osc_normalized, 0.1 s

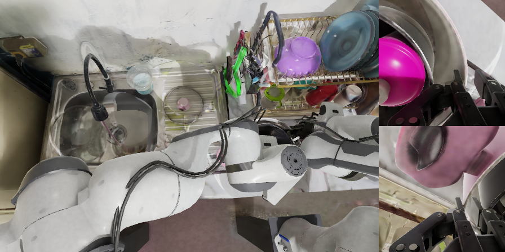R 393 -397 245, 30 21 -93, -56 83 1, 17. L 252 -199 257, 7 8 -99, -60 80 2, 24. Camera 164 9 1101, 30 -2 -95, -7 -100 0

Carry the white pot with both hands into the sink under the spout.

[0.000, 0.011, 0.008, 0.020, 0.004, 0.001, 0.60, -0.002, 0.003, 0.002, 0.000, 0.000, 0.000, 0.46]
